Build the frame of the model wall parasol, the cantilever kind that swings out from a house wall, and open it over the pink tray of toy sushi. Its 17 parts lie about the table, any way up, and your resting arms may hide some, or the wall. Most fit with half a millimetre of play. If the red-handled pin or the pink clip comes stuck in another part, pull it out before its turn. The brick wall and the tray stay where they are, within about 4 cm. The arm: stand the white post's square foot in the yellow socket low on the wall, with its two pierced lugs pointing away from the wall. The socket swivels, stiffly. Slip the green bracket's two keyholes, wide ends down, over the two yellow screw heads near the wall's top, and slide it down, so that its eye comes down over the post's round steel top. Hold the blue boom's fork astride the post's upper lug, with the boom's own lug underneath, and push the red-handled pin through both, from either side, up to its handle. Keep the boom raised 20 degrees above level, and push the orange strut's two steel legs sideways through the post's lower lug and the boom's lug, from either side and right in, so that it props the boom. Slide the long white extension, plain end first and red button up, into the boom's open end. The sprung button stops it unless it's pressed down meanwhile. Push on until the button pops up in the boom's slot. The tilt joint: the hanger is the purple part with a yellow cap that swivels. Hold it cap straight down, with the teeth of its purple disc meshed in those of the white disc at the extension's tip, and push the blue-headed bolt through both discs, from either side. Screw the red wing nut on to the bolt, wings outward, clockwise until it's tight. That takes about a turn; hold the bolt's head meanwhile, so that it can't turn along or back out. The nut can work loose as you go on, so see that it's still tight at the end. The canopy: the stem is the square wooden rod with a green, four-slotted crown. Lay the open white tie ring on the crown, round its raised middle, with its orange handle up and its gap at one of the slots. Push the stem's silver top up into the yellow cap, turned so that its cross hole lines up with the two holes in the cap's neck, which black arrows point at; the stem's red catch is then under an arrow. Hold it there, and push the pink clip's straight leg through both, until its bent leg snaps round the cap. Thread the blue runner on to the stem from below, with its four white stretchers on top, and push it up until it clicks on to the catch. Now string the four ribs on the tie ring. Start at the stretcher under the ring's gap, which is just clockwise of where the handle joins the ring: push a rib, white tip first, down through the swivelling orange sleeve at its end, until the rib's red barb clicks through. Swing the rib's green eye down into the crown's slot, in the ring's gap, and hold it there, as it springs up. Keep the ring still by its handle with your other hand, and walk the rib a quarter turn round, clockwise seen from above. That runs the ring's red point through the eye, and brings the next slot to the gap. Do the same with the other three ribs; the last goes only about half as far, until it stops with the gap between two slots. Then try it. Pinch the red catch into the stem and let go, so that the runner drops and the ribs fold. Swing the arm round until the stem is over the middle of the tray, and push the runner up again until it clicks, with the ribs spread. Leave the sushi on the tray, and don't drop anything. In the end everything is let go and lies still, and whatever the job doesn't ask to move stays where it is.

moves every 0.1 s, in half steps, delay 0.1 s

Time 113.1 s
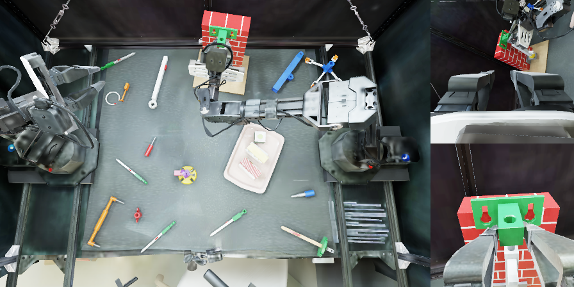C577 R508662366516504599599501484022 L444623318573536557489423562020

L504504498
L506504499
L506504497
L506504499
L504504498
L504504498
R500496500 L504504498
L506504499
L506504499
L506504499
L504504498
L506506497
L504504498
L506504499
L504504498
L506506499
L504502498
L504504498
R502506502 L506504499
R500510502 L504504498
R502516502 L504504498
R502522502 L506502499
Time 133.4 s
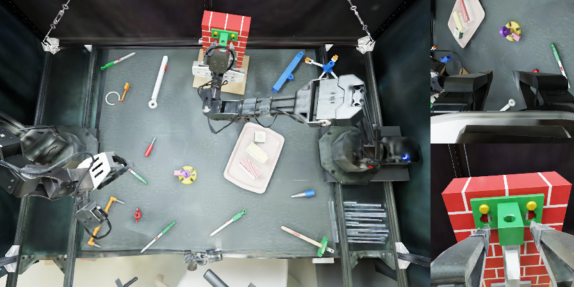C577 R510672371516503599599502484039 L450664273552584517578445531025

L470548446499524524500
L475540455500520520500
L471540453500522520500
L463544448499524524500
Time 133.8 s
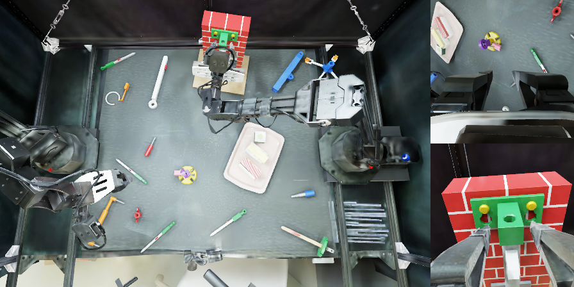C577 R510672371516503599599502484039 L446670266544589513586454522025

L467538454500522520500
L463540454500522522500
L457542451497524524500
L462538458498522520500
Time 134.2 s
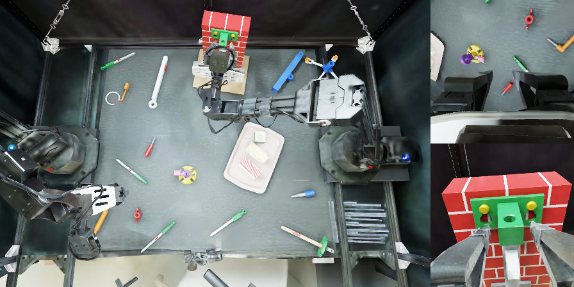C577 R510672371516503599599502484039 L440678257532594508594468508025

L456538459500522520500
L451540454499524524500
L456536459498522522500
L454536461498522522500
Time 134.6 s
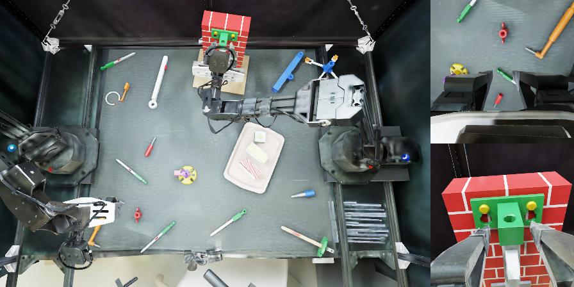C577 R510672371516503599599502484039 L434685250521598505598480495025

L446540458497522524500
L447534464498520520500
L446534464498522522500
L440538463497524524500
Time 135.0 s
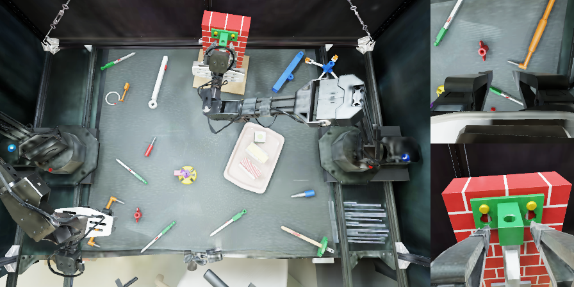C577 R510672371516503599599502484039 L427691244509600503598491483025

L443536466498520522500
L443536470498518520500
L446536474498518520500
L448532476498516518500
